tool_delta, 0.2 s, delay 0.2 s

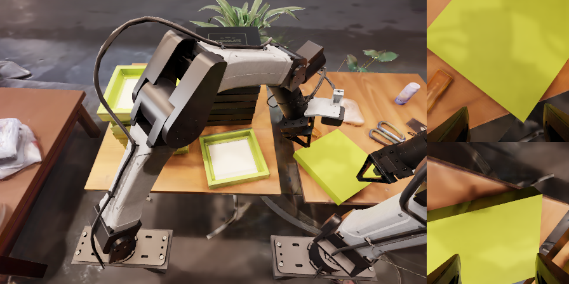R 364 466 236, -25 97 6, -91 -22 -36, 59. L 245 468 354, 55 81 -18, -36 4 -93, 58. Camera 559, -1 82 58, 100 1 0

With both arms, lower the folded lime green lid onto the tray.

R514515500501486515499 L490514508489497504501
